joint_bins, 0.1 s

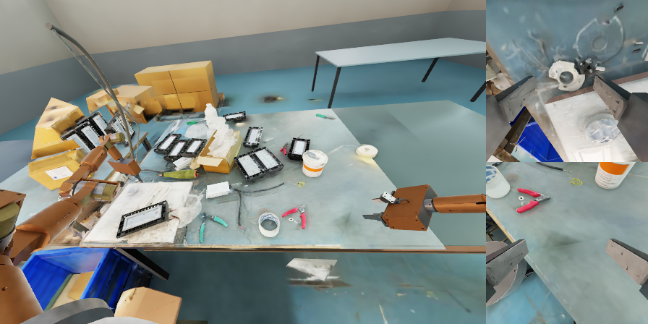R joints 137 -70 -79 -96 55 98 -37, 654 -279 135, 31 56 -77, 87 -49 -1, 84. L joints 27 45 -100 -26 -29 88 28, 638 917 31, 1 0 -100, 0 -100 0, 60. Base. Head 19 43. Camera 206 15 705, 69 29 -66, 30 -95 -10

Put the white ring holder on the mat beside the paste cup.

128 128 128 128 128 128 128 254 128 128 128 128 128 128 128 181 128 128 128 128 128
